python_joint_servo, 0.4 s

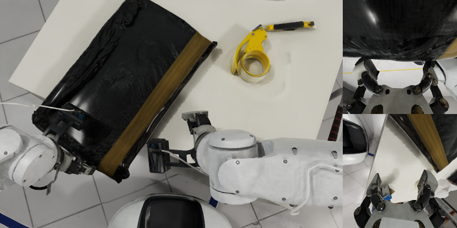R joints 25 -58 -21 -124 -19 -3 63, 354 -29 88, 34 22 -91, 91 16 38, 102. L joints 160 13 -148 -131 0 27 -63, 280 276 23, 8 -5 -100, -42 -91 1, 120. Camera 231 15 760, 24 2 -97, 8 -100 0
right.servo_j([0.430, -1.019, -0.367, -2.159, -0.339, -0.052, 1.105])
right.gripper.move(0.102)
left.servo_j([2.790, 0.229, -2.584, -2.291, -0.005, 0.477, -1.104])
left.gripper.move(0.120)

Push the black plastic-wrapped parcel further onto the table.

right.servo_j([0.451, -1.002, -0.381, -2.175, -0.366, -0.129, 1.090])
right.gripper.move(0.098)
left.servo_j([2.807, 0.239, -2.605, -2.284, -0.019, 0.499, -1.101])
